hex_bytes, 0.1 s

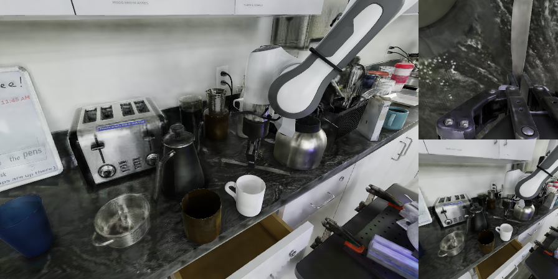R 130 399 537, 1 100 1, -36 2 -93, 11. Camera 434, -1 49 87, 100 3 0

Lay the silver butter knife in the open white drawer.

8268987898387E3757FFE
